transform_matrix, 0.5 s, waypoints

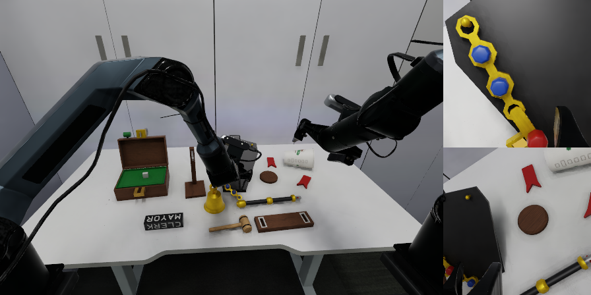R 287 -237 244, 75 5 -66, -29 -87 -40, 100. L 408 -33 106, 84 -18 -51, -33 -91 -23, 28. Camera -175 34 505, 87 -5 -48, -6 -100 0
right matrix: 0.596 -0.292 0.748 0.287 -0.490 -0.870 0.051 -0.237 0.636 -0.397 -0.661 0.244; gripper: 0.100
left matrix: 0.422 -0.334 0.843 0.408 -0.367 -0.913 -0.178 -0.033 0.829 -0.234 -0.508 0.106; gripper: 0.028

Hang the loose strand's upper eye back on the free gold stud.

right matrix: 0.597 -0.292 0.748 0.287 -0.490 -0.870 0.052 -0.237 0.636 -0.397 -0.662 0.244
left matrix: 0.717 0.157 0.679 0.449 0.472 -0.826 -0.308 -0.015 0.513 0.542 -0.666 0.168; gripper: 0.029
